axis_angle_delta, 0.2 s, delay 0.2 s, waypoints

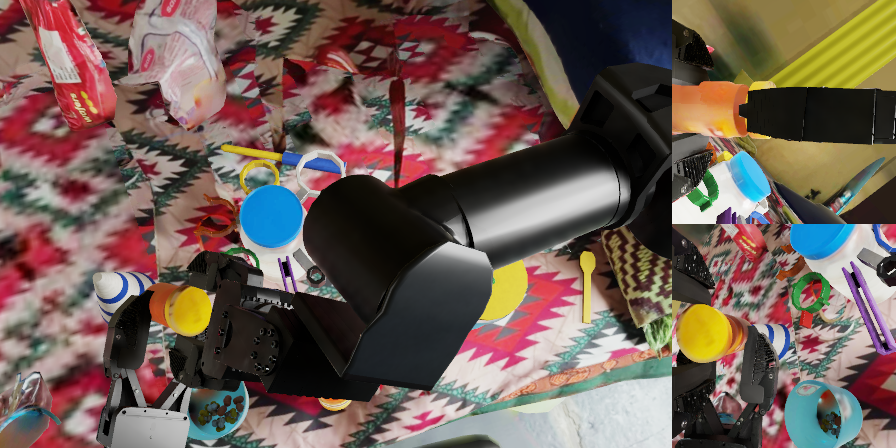R 325 124 247, 42 49 -76, -88 41 -23, 51. L 351 152 199, 92 -37 12, -23 -76 -61, 39. Camera 158 6 865, 34 -8 -94, -23 -97 0

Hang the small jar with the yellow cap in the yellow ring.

right position: 0.0 0.2 -0.4; rotation: -0.72 0.69 -0.09 0.6; gripper: 0.9
left position: 0.1 0.0 0.1; rotation: -0.06 -0.20 0.98 0.1; gripper: 0.0
